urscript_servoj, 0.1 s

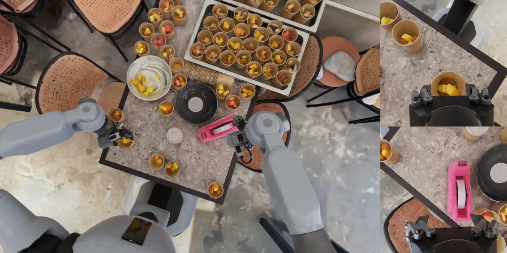R joints -115 -52 72 89 27 7 -72, 498 -245 200, -1 1 -100, 75 66 0, 88. L joints 138 27 -86 -111 -13 -11 68, 309 208 82, -27 -21 -94, -62 78 0, 69. Camera 424 -63 1053, 5 1 -100, 31 -95 0
servoj([-2.0038, -0.9034, 1.2530, 1.5560, 0.4728, 0.1305, -1.2554]) # right
rq_move(4) # right
servoj([2.4006, 0.4659, -1.5069, -1.9345, -0.2341, -0.1979, 1.1866]) # left
rq_move(60) # left

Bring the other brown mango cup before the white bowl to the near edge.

rq_move(0) # right
servoj([2.4021, 0.4259, -1.4917, -1.9677, -0.2086, -0.1970, 1.1800]) # left
rq_move(81) # left
